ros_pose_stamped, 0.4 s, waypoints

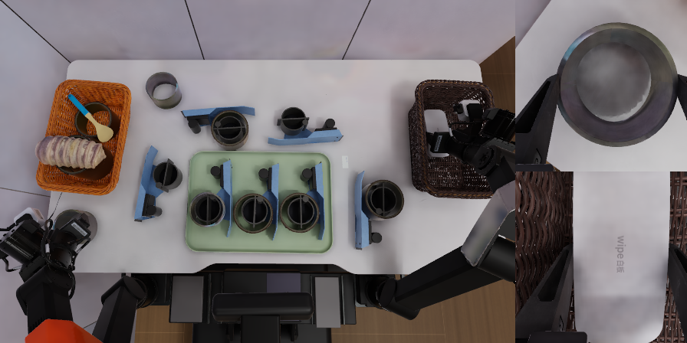R 411 -461 41, 55 6 -83, 2 -100 -6, 60. L 163 467 67, 43 35 -83, 64 -77 0, 81. Camera 145 4 847, 20 1 -98, 1 -100 -1
right_pose: {position: {x: 0.4106, y: -0.4611, z: 0.0413}, orientation: {x: -0.956, y: 0.001, z: -0.290, w: 0.033}}
right_gripper: {position: 0.0599}
left_pose: {position: {x: 0.1631, y: 0.4667, z: 0.0667}, orientation: {x: -0.900, y: -0.325, z: -0.274, w: 0.097}}
left_gripper: {position: 0.0814}

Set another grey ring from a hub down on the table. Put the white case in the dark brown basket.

right_pose: {position: {x: 0.4117, y: -0.4614, z: 0.0432}, orientation: {x: -0.956, y: 0.000, z: -0.292, w: 0.032}}
right_gripper: {position: 0.0191}
left_pose: {position: {x: 0.1636, y: 0.4673, z: 0.0608}, orientation: {x: -0.901, y: -0.325, z: -0.272, w: 0.096}}
left_gripper: {position: 0.0402}
